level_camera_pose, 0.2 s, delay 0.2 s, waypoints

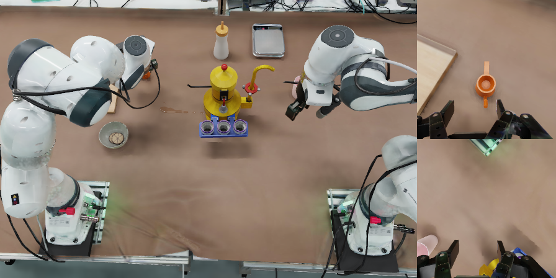R 290 903 540, 0 100 1, -74 1 -67, 62. L -289 1081 837, -17 90 40, 91 -1 41, 69. Camera 1158, -1 90 44, 100 1 0
R573726385500600501426501433062 L428770459483590540591499541069

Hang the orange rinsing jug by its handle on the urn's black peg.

R573726384500600502426502433063 L427772463481587546592500539069
